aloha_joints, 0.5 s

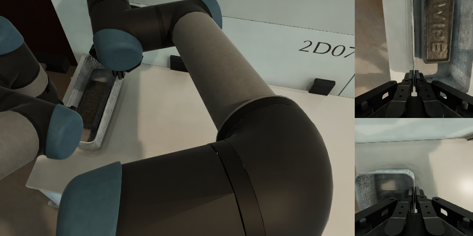R joints -155 -47 70 -115 -87 27, 625 209 77, 1 6 -100, -3 -100 -6, 4. L joints -188 -83 125 -133 -93 -6, 459 304 75, 0 -6 -100, -3 -100 6, 4. Camera 160 -35 754, 47 10 -88, 20 -98 0
[-3.285, -1.443, 2.184, -2.323, -1.632, -0.111, 0.04, -2.697, -0.814, 1.215, -2.003, -1.519, 0.474, 0.04]

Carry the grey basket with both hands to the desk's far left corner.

[-3.277, -1.439, 2.187, -2.329, -1.631, -0.123, 0.00, -2.691, -0.792, 1.181, -1.983, -1.516, 0.462, 0.00]
